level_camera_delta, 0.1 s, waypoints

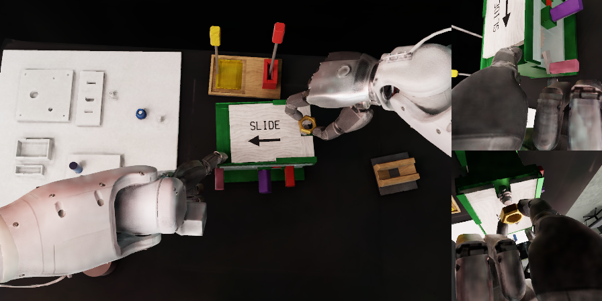R 139 774 235, -19 96 -20, 72 0 -69, 26, tips -43 -80 197, -39 -112 197, -20 -78 101, 0 -78 92, 18 -85 81. L -18 843 171, 83 45 32, -42 89 -17, 58, tips -56 66 198, -53 134 198, -20 76 99, 0 77 93, 18 84 83. Camera 965, 0 97 24, 100 0 0

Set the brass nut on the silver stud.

R500500500499501500487t500500500m500500500 L499500500500500500502t500501500i500499500
